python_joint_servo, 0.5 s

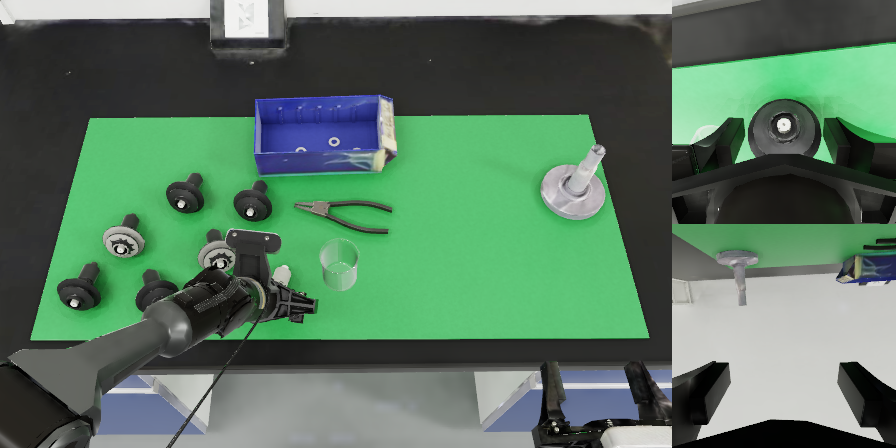R joints 1 0 0 6 12 -2, 182 -293 177, 99 2 -10, -2 100 5, 85. L joints -33 104 -54 10 22 -33, 334 100 38, 39 -16 -91, 18 98 -10, 71. Camera -2 -5 849, 50 1 -87, 0 -100 -1
right.servo_j([0.010, -0.003, 0.001, 0.111, 0.205, -0.043])
right.gripper.move(0.085)
left.servo_j([-0.572, 1.812, -0.946, 0.177, 0.383, -0.570])
left.gripper.move(0.071)

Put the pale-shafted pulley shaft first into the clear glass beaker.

left.servo_j([-0.558, 1.761, -1.072, 0.095, 0.559, -0.579])
left.gripper.move(0.024)
